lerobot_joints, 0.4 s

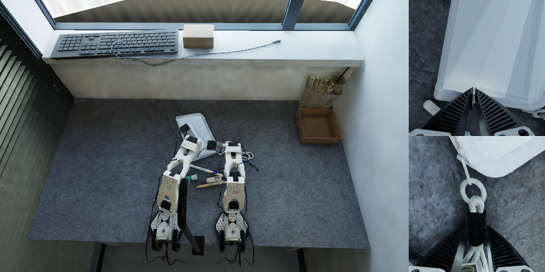R joints 1 22 3 48 -2, 276 -121 17, 30 -2 -95, 95 -8 30, 11. L joints 21 33 -26 70 -31, 267 0 37, 20 -10 -98, 55 -81 19, 0. Camera -154 -37 927, 48 2 -88, 1 -100 -2
{"right_j1.pos": 1.5, "right_j2.pos": 21.6, "right_j3.pos": 3.4, "right_j4.pos": 47.6, "right_j5.pos": -1.6, "right_grip.pos": 10, "left_j1.pos": 21.0, "left_j2.pos": 33.2, "left_j3.pos": -25.6, "left_j4.pos": 69.8, "left_j5.pos": -30.8, "left_grip.pos": 0}

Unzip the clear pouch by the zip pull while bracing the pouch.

{"right_j1.pos": 4.4, "right_j2.pos": 25.5, "right_j3.pos": -4.3, "right_j4.pos": 50.8, "right_j5.pos": 2.6, "right_grip.pos": 0, "left_j1.pos": 21.2, "left_j2.pos": 33.4, "left_j3.pos": -22.3, "left_j4.pos": 70.1, "left_j5.pos": -30.5, "left_grip.pos": 0}
